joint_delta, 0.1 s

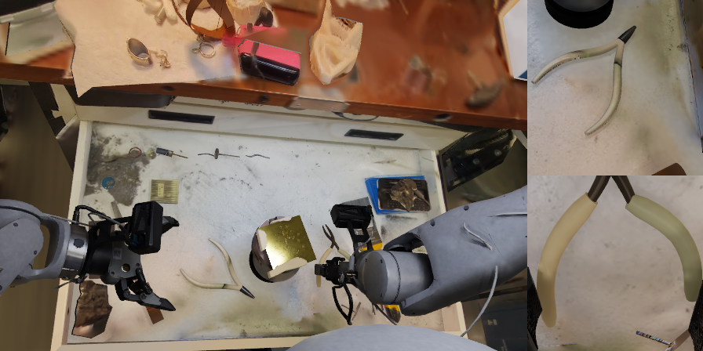R joints -160 76 114 -123 92 29 -30, 243 -150 26, 18 0 -98, 1 -100 0, 86. L joints 75 -20 -41 -100 69 -51 27, 229 171 130, -5 -93 -36, -99 -2 17, 121. Camera 136 207 854, 33 -23 -92, -1 -97 24

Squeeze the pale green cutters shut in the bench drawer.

R490517489508507481495475
